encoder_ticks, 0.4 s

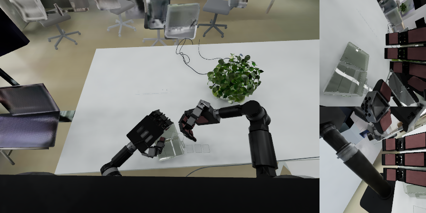R joints 122 -97 -76 -64 33 84 7, 440 -104 260, -6 99 14, -25 12 -96, 27, tips -21 93 159, -34 117 146, -39 139 124, -37 159 99. L joints 65 85 157 70 140 -35 30, 445 -4 237, -8 -94 -34, -98 13 -13, 33, tips -22 -99 155, -25 -140 155, -39 -150 124, -39 -169 98. Torso joints 28. Base. Camera 110 -2 948, 57 3 -82, 2 -100 -2
3434,949,1182,1323,2419,3007,2124,27,-21,93,159,-34,117,146,-39,139,124,-37,159,99,2783,3020,3837,2846,3646,1654,2386,33,-22,-99,155,-25,-140,155,-39,-150,124,-39,-169,98,28,0,0,2048

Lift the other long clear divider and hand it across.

3434,949,1182,1323,2418,3007,2124,27,-21,93,159,-34,116,146,-39,139,124,-37,159,99,2787,3029,3817,2820,3717,1648,2320,32,-22,-99,156,-25,-140,156,-38,-150,124,-39,-169,98,28,0,0,2048
